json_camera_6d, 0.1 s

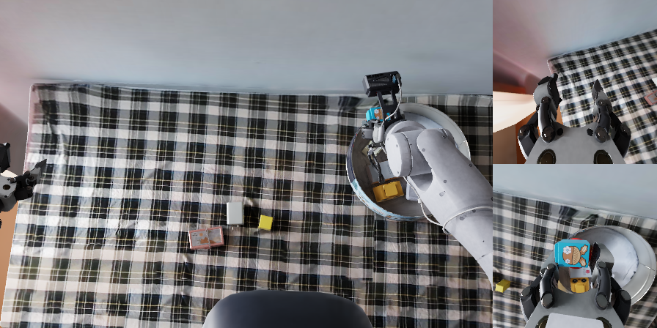R 281 -88 1204, -8 -28 96, 99 -16 4, 56. L -418 -10 1069, 28 -66 70, 94 32 -7, 60. Camera 1256, 0 -23 -97
{"right": {"position": [0.281, -0.088, 1.204], "rotation": [-0.138, -0.947, -0.290, 0.987, -0.156, 0.040], "gripper": 0.056}, "left": {"position": [-0.418, -0.010, 1.069], "rotation": [0.182, -0.682, -0.708, 0.944, 0.324, -0.070], "gripper": 0.060}}

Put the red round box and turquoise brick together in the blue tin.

{"right": {"position": [0.343, -0.096, 1.228], "rotation": [-0.047, -0.957, -0.285, 0.999, -0.052, 0.010], "gripper": 0.015}, "left": {"position": [-0.418, -0.010, 1.069], "rotation": [0.183, -0.682, -0.708, 0.943, 0.325, -0.069], "gripper": 0.060}}
